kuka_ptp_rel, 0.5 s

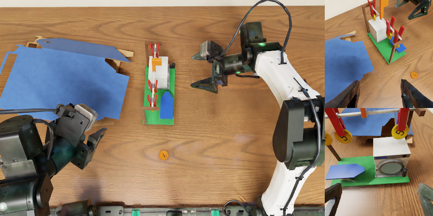R joints 6 120 91 -45 -62 -69, 423 -64 137, 4 89 -46, 99 -8 -7, 92. L joints 8 44 60 -62 32 31, 214 195 277, 66 -42 -62, -55 -83 -2, 50. Camera 53 36 883, 32 0 -95, 0 -100 0

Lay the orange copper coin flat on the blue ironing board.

R: PTP_REL {A1 2.41, A2 -18.13, A3 -22.79, A4 9.94, A5 6.51, A6 8.09}
R: GRIP(92.6)
L: PTP_REL {A1 -0.26, A2 -0.10, A3 -0.04, A4 0.07, A5 -0.18, A6 -0.23}
L: GRIP(49.6)
